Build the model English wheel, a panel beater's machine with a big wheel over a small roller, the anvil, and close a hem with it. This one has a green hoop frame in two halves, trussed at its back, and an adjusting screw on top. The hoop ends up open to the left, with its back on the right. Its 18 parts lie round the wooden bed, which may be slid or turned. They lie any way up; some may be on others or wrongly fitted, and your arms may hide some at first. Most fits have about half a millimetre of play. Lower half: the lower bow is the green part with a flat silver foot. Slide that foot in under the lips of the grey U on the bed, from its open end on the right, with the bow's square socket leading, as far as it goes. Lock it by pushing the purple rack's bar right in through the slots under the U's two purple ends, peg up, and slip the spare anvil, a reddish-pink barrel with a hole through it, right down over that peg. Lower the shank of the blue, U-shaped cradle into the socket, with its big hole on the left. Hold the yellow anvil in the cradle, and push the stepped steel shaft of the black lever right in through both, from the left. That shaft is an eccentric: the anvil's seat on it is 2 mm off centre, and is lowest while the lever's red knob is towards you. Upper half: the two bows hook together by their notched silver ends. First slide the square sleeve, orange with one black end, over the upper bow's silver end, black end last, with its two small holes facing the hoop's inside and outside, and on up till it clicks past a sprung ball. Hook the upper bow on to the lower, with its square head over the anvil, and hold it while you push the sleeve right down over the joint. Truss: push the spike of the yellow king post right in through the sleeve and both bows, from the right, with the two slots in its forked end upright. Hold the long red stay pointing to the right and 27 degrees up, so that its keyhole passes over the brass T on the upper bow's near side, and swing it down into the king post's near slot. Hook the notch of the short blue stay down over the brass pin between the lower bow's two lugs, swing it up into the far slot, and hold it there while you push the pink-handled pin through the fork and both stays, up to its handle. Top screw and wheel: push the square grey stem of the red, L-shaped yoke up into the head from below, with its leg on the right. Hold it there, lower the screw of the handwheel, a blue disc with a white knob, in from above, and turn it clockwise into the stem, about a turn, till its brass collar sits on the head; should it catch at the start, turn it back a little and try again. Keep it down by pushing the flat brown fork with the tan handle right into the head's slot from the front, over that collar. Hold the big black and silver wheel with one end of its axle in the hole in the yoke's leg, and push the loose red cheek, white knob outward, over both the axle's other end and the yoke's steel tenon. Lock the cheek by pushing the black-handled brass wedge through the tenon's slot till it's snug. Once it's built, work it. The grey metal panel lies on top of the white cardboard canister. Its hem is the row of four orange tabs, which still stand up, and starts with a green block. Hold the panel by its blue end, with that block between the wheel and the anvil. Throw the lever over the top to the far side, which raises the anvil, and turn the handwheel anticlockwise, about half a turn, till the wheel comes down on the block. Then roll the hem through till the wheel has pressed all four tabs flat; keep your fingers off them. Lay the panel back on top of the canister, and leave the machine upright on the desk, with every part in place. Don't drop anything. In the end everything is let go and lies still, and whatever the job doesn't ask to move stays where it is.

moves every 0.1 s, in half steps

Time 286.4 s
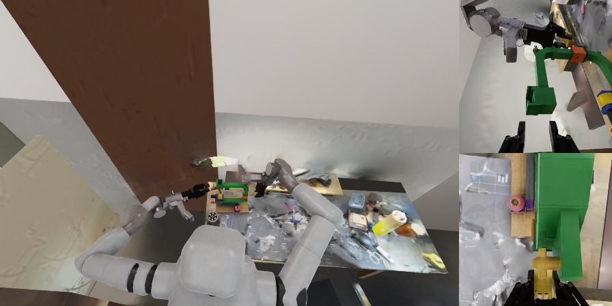C549 R546766401475597500498499600023e593675330 L479733394589510544496599487031e371719300

R491502499
R488500498
R488500498
R491500499
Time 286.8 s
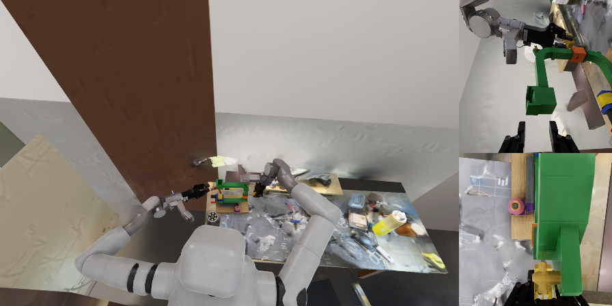C549 R544766401475597500498499600023e592675331 L479733394589510544496599487031e371719300

R491502499
R488502498
R488502498
R491500499
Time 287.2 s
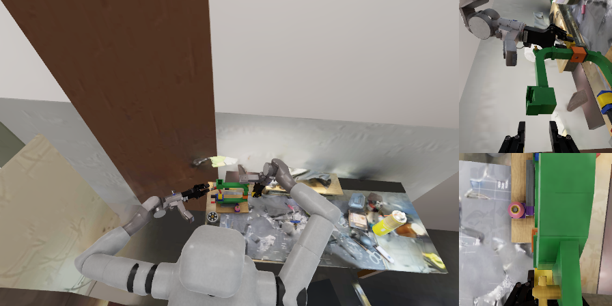C549 R543766401475597500498499600023e591675331 L479733394589510544496599487031e371719300

R491500499
R491500499
R488502498
R488502498
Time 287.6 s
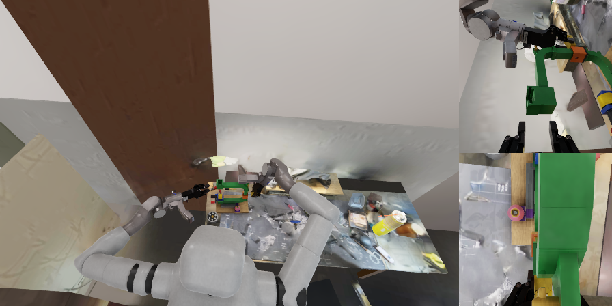C549 R541766401475597500498499600023e591675331 L479733394589510544496599487031e371719300

R491500499
R491500499
R491500499
R489502500
